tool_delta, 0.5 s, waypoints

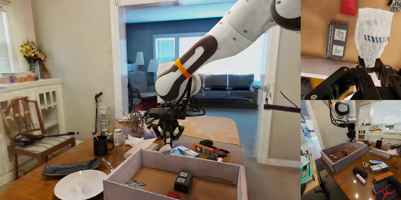R 74 352 803, 1 100 -1, -97 1 24, 21. Camera 539, 0 19 98, 100 1 0

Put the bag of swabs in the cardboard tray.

R583528508499500513479
